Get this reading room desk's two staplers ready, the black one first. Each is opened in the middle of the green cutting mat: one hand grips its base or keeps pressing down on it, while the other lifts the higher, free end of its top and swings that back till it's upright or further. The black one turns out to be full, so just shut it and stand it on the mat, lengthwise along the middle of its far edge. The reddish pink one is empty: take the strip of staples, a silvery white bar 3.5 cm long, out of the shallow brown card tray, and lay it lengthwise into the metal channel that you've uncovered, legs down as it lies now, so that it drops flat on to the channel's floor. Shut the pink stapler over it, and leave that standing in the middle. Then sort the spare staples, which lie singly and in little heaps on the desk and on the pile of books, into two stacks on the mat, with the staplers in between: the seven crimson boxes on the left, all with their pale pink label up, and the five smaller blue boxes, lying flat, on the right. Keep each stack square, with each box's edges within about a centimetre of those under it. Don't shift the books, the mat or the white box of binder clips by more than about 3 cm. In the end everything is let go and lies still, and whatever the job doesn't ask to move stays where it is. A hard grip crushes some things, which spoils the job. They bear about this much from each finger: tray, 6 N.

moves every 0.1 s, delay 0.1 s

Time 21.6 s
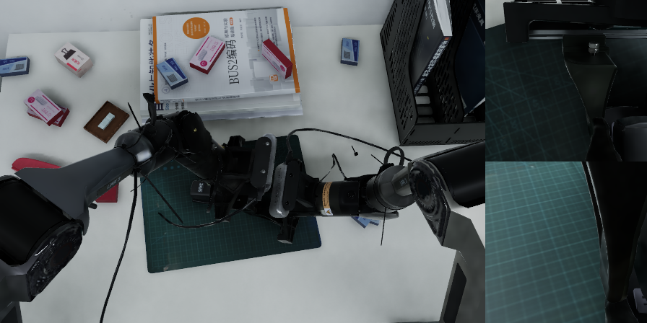C568 R504711316417554514516500599033 L506704316549587491483500401043

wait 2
L500500500500500500495
L500500500500500500495
L500500500500500500495
L500500500500500500495
L500500500500500500495
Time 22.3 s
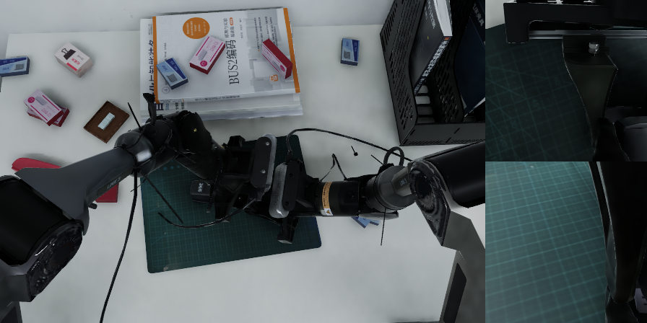C568 R504711316417554514516499599033 L506704316549587491483500401036

L500500500500500500495
L500500500500500500495
L500500500500500500495
L499500499500501500495
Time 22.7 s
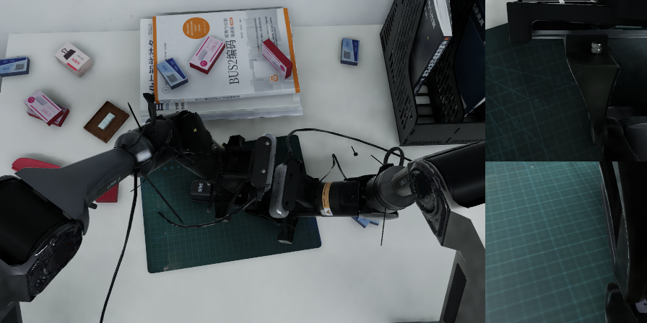C568 R504711316417554514517499599033 L506704316549587492484500401030

L499500498499501500495
L499500499499501501495
L499500499499501501495
L500500499499501500508
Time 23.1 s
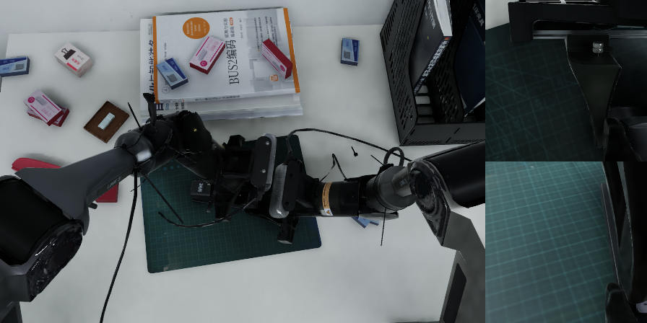C568 R504711316417554514517500599033 L506704316549587492484500401029

hold
L496491499
L493482500500500501500
L488474501
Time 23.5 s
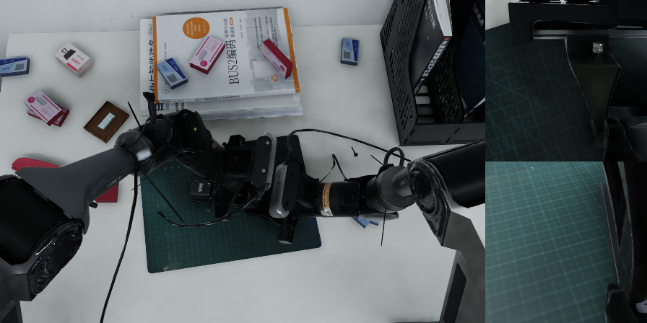C568 R504711316417554514517500599033 L506704316549587491483499401029

L484468501
L480467502
L478470503501501501500
L475473504
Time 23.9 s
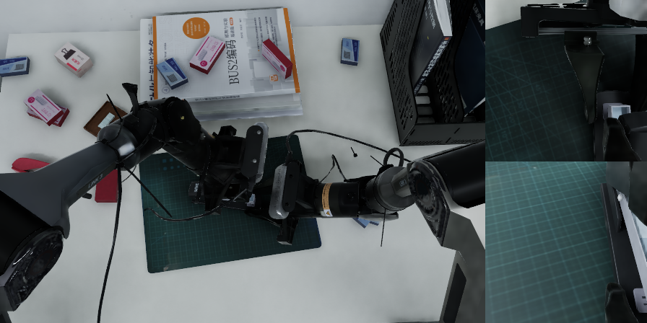C568 R504711316417554514516500599033 L501695316548587490483498401029

L472476506
L470479507502500502500
L468482508
L466486509
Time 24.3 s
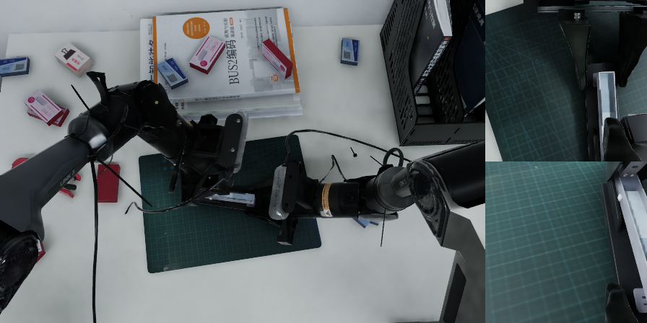C568 R504711315417554514516499599033 L493688317547587489482498402029

L465490509
L464494510
L466498509502498501500
L474500508501498502500
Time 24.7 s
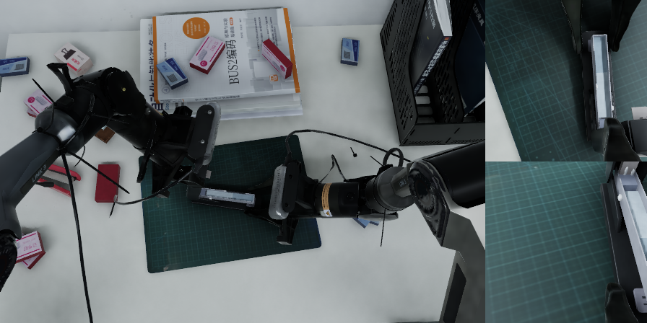C568 R504711315417554514516500599033 L483685319547587489480499402029

L477502507501497502500
L479504506501497502500
L479504506501497502500
L480505506501497502500
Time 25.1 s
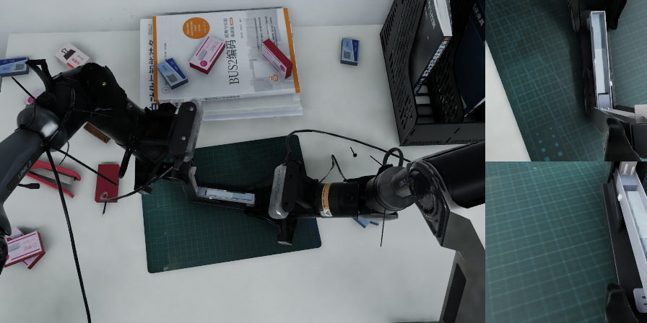C568 R504711316417554514516500599033 L478685320547588489479499402029

L483505505501496502500
L484505505501496502500
L484506505501496502500
L484507505501496502500
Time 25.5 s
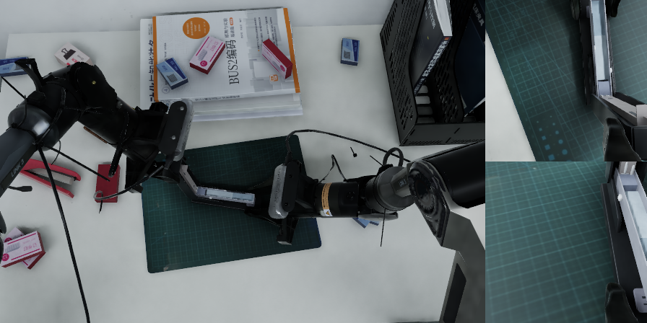C568 R504711316417554514517500599033 L475686321547588489479499402029

L484507505501496502500
L487506505500496502500
L489505504500496502500
L491504504500496502500
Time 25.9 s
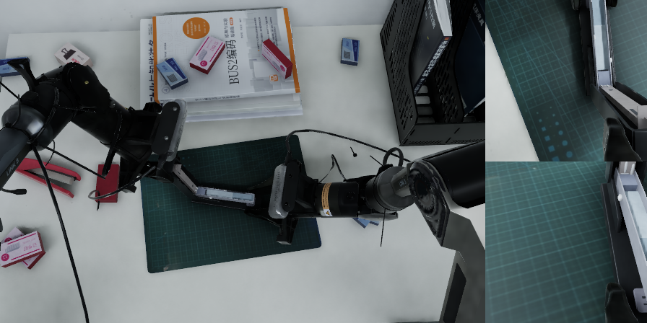C568 R504711316417554514517500599033 L473687321547588489478500402029

L492504503500496502500
L492504503500496502500
L492504503500496502500
L493503503500496502500
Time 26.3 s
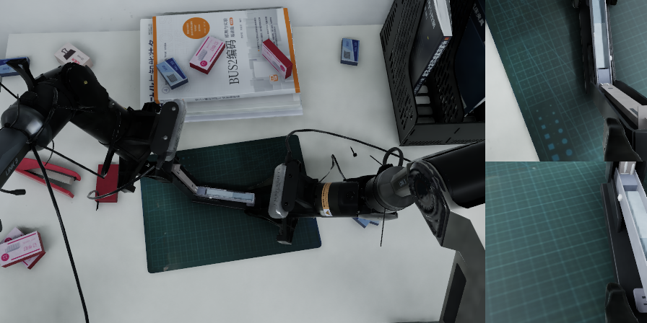C568 R504711316417554514516500599033 L472687321547588489479500402029

L495503503500497502500
L497502502500497501500
L498501501
hold
